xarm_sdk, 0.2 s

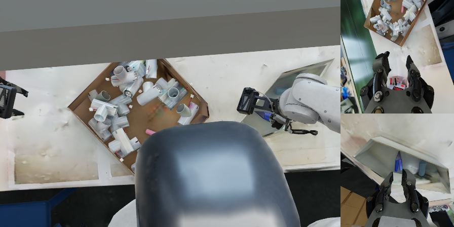R 315 -280 69, 2 6 -100, 91 -41 0, 23. L 369 383 234, 0 -67 -74, -91 30 -28, 42. Camera 126 32 1257, 18 -1 -98, -8 -100 0
right.set_servo_cartesian([315.4, -280.1, 69.0, -179.8, -3.7, 65.6])
right.set_gripper_position(163)
left.set_servo_cartesian([368.5, 383.1, 234.4, -159.6, -37.8, -120.9])
left.set_gripper_position(294)

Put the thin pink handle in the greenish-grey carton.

right.set_servo_cartesian([316.6, -282.3, 116.1, -180.2, -4.4, 65.5])
right.set_gripper_position(152)
left.set_servo_cartesian([368.6, 383.1, 234.4, -159.5, -37.8, -121.0])
left.set_gripper_position(296)
